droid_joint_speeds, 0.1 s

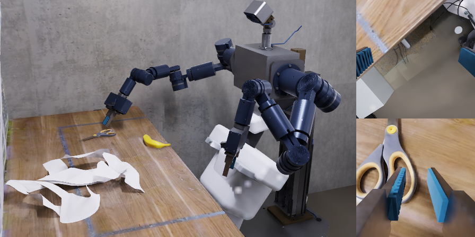R joints 160 -63 22 62 59 -53 -165, 685 -390 45, 61 21 -77, 33 -94 1, 23. L joints -127 -59 122 -134 -49 128 -18, 390 436 122, 25 1 -97, -64 -75 -17, 92. Camera 1039 1677 825, -32 -88 -34, -94 34 0

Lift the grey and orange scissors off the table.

[-0.18, -0.06, 0.00, -0.12, -0.08, 0.23, 0.00, 0.77, 0.00, 0.00, 0.00, 0.00, 0.00, 0.00, 0.00, 0.00]
